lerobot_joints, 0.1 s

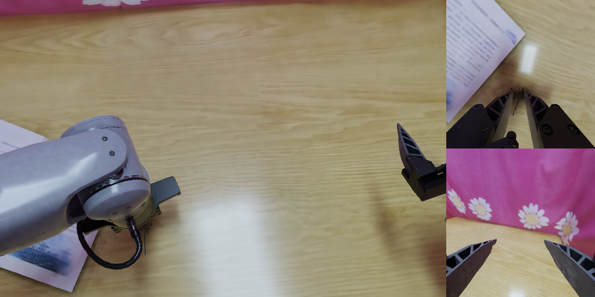R joints -143 -57 115 -123 37 2 15, 356 -306 196, 93 25 -26, 26 -97 0, 82. L joints 38 -50 -2 -104 -145 4 76, 304 92 15, 0 0 -100, 32 -95 0, 19. Camera 94 -13 844, 36 -4 -93, -10 -100 0
{"right_j1.pos": -142.6, "right_j2.pos": -56.9, "right_j3.pos": 115.0, "right_j4.pos": -122.5, "right_j5.pos": 37.1, "right_j6.pos": 2.2, "right_j7.pos": 14.9, "right_grip.pos": 99, "left_j1.pos": 37.8, "left_j2.pos": -50.0, "left_j3.pos": -1.8, "left_j4.pos": -104.0, "left_j5.pos": -144.9, "left_j6.pos": 4.0, "left_j7.pos": 75.8, "left_grip.pos": 23}

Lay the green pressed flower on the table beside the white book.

{"right_j1.pos": -142.6, "right_j2.pos": -56.9, "right_j3.pos": 115.0, "right_j4.pos": -122.5, "right_j5.pos": 37.1, "right_j6.pos": 2.2, "right_j7.pos": 14.9, "right_grip.pos": 99, "left_j1.pos": 37.8, "left_j2.pos": -50.0, "left_j3.pos": -1.7, "left_j4.pos": -103.9, "left_j5.pos": -144.9, "left_j6.pos": 4.0, "left_j7.pos": 75.7, "left_grip.pos": 21}
